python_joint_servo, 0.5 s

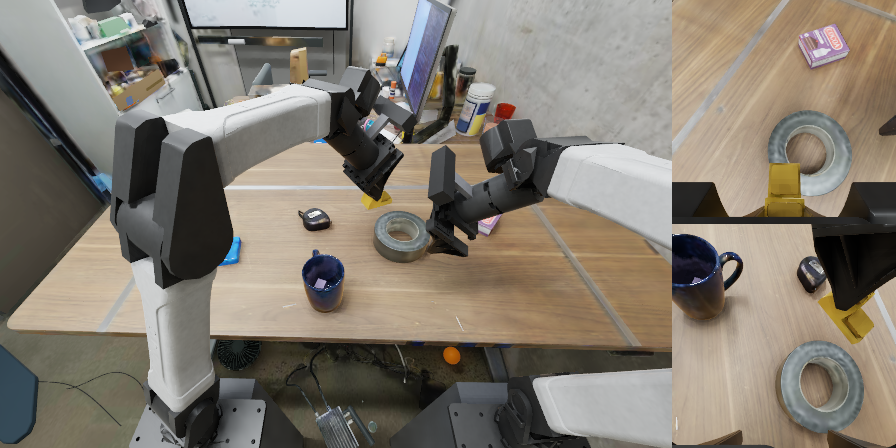R joints 6 78 61 -47 -34 -67, 298 -159 138, 31 59 -75, 95 -23 21, 74. L joints -32 114 105 -46 18 22, 392 -39 164, 31 -56 -77, -87 -49 1, 28. Camera -61 26 545, 69 2 -73, 2 -100 -1
right.servo_j([0.098, 1.362, 1.060, -0.817, -0.590, -1.174])
right.gripper.move(0.074)
left.servo_j([-0.557, 1.986, 1.841, -0.799, 0.317, 0.390])
left.gripper.move(0.028)

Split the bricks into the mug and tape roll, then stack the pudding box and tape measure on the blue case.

right.servo_j([-0.131, 1.444, 1.025, -0.704, -0.724, -1.307])
left.servo_j([-0.706, 2.186, 2.048, -0.883, 0.109, 0.140])
left.gripper.move(0.000)
